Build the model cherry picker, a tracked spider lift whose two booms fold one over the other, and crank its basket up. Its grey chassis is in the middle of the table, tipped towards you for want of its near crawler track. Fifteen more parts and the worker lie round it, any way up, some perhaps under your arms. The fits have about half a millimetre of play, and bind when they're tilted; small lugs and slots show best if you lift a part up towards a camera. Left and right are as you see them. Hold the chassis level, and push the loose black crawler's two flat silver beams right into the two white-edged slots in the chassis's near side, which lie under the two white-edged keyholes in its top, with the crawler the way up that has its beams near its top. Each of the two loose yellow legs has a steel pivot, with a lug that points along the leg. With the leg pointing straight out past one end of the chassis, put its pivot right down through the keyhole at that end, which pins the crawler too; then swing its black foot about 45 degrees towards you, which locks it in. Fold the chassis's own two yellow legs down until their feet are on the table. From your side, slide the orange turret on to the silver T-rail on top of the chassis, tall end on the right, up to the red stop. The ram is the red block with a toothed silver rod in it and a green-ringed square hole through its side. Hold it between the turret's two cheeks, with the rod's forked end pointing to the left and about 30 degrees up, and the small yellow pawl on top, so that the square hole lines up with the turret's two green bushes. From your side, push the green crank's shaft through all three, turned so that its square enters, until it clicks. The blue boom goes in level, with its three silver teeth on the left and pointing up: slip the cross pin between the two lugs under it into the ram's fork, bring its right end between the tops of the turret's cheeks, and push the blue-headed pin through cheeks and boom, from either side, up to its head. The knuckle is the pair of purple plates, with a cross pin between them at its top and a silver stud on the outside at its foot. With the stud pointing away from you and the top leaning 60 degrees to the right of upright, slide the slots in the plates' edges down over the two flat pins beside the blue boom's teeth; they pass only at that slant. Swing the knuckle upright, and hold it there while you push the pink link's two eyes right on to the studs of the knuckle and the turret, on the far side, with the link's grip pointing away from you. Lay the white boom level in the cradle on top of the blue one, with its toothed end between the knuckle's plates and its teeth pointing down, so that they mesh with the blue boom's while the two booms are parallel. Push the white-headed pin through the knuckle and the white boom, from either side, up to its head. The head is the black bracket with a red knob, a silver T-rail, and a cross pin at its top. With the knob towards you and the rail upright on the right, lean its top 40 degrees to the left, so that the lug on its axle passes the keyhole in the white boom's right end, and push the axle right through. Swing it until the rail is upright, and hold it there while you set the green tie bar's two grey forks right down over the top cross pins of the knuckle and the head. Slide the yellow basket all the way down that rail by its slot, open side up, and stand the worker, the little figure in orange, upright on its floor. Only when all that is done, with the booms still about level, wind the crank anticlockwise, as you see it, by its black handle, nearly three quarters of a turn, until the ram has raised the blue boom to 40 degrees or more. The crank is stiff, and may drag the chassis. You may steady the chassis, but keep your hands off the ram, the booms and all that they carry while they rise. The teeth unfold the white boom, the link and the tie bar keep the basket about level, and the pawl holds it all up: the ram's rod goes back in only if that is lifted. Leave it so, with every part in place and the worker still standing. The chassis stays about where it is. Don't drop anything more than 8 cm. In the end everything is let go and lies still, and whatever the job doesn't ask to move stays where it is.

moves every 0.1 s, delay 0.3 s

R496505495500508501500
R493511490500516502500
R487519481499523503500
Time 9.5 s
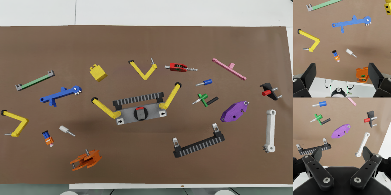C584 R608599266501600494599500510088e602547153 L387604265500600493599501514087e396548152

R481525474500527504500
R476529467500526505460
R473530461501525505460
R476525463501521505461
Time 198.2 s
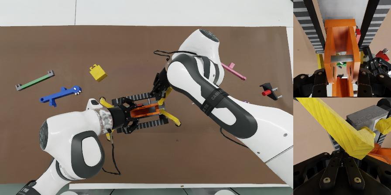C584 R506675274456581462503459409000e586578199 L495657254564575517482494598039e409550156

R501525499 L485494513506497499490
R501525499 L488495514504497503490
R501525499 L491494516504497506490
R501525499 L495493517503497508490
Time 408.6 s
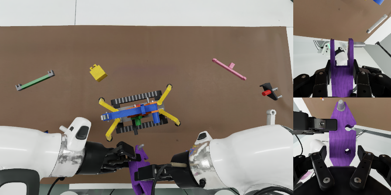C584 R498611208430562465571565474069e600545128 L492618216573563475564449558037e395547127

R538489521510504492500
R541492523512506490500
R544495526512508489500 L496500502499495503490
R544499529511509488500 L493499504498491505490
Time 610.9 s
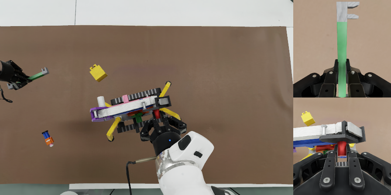C584 R509624251486580558598505517020e582549120 L362674293499600500459500591014e391564185

R490503511500500503490
R493508510504500504490
R496511509507500505490
R498512508507500505490
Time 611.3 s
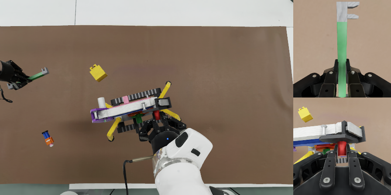C584 R508623251489583554599503516020e582549121 L362674293499600500459500591014e391564185

R501510506504500504490
R504507504501500503490
R503505503499500502490
R502503503497500501490
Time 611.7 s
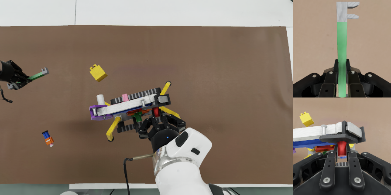C584 R508623254487580559599504516020e581549121 L362674293499600500459500591014e391564185

R502503503
R502503503
R501503503
R501503504
R501503504
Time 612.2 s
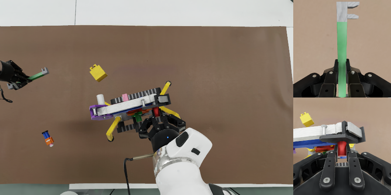C584 R508623253487580559599504516020e581549121 L362674293499600500459500591014e391564185

R501503504
R501503504
R501503504
R503502497500500502490
R505501490501501502490
R507500484503501503490
R509499477504501503490
R505496481504502504490
R500491488503502505490
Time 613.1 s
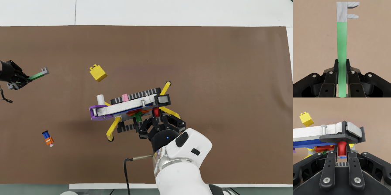C584 R508623252487580558599504516020e582549120 L362674293499600500459500591014e391564185

R496494493503502501490
R492498495503501496490
R494503496503501494490
R495507498503501493490
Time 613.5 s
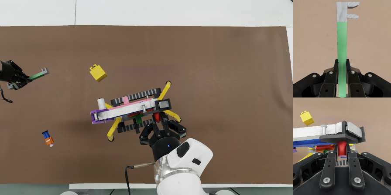C584 R508624249487579560599504516020e581550117 L362674293499600500459500591014e391564185

R500509499502501498490
R504509501500500503490
R508505502499500509490
R512502504498500513490
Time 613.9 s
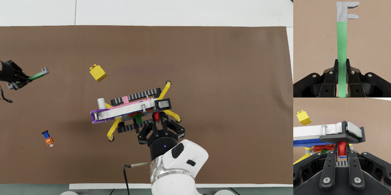C584 R509625250492578562599498515020e580550116 L362674293499600500459500591014e391564185

R511496505497500512490
R511490507497500508490
R505487507499501501490
R500484508501501495490
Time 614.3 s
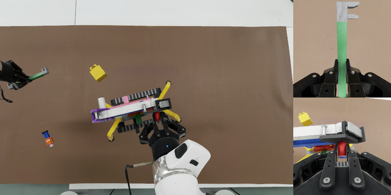C584 R509625250487577562599504516020e581550116 L362674293499600500459500591014e391564185

R494487508502501492490
R490490508503501491490
R490497508502502496490
R489503507501501502490
